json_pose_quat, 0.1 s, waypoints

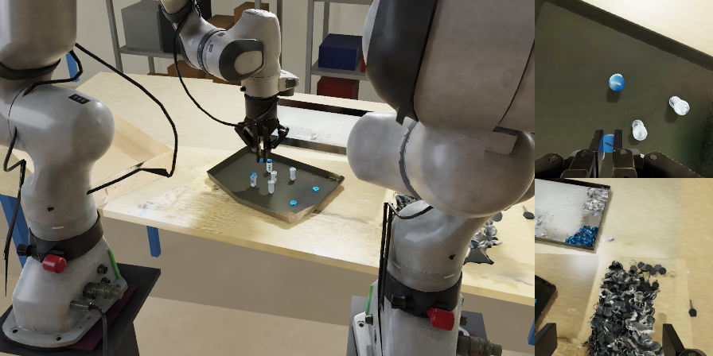R 355 -352 400, 49 -1 -87, 3 -100 3, 88. L 452 49 74, 3 0 -100, -3 -100 0, 12. Camera -644 -195 684, 84 18 -51, 20 -98 0
{"right": {"position": [0.355, -0.352, 0.400], "rotation": [0.009, 0.967, 0.018, 0.254], "gripper": 0.088}, "left": {"position": [0.452, 0.049, 0.074], "rotation": [0.001, 1.000, -0.014, 0.016], "gripper": 0.012}}

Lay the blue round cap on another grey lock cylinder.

{"left": {"position": [0.450, 0.018, 0.062], "rotation": [0.002, 1.000, -0.001, 0.001], "gripper": 0.000}}
